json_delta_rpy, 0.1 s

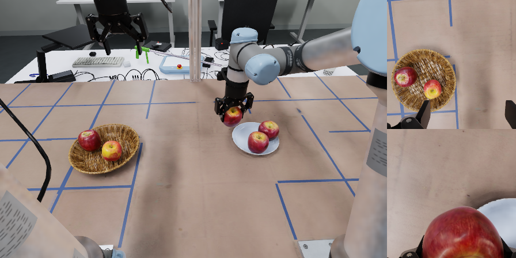R 540 -120 97, -1 0 -100, 23 -97 -1, 76. L 507 224 376, 7 -1 -100, -6 -100 1, 88. Camera -90 43 625, 74 -2 -68, -3 -100 -1

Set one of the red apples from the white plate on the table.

{"right": {"position": {"x": 0.0, "y": 3.4, "z": 2.8}, "rotation": {"roll": 0.0, "pitch": 0.2, "yaw": -1.2}, "grip": 0.42}}
